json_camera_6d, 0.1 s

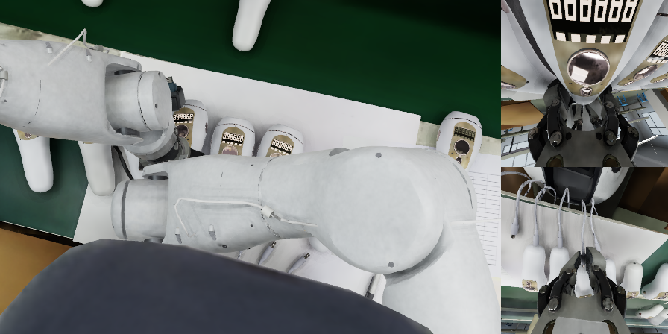R -112 108 911, 0 24 97, -100 0 0, 9. L -111 19 935, 20 41 89, 98 -9 -18, 54. Camera 974, 0 -16 -99
{"right": {"position": [-0.112, 0.108, 0.911], "rotation": [0.001, 0.970, -0.243, -1.000, 0.001, 0.002], "gripper": 0.009}, "left": {"position": [-0.111, 0.019, 0.935], "rotation": [-0.006, -0.910, 0.414, 0.981, -0.087, -0.176], "gripper": 0.054}}

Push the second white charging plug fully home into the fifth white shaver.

{"right": {"position": [-0.112, 0.107, 0.912], "rotation": [0.003, 0.970, -0.241, -1.000, 0.003, 0.000], "gripper": 0.000}, "left": {"position": [-0.111, 0.019, 0.935], "rotation": [-0.007, -0.909, 0.416, 0.981, -0.088, -0.175], "gripper": 0.040}}
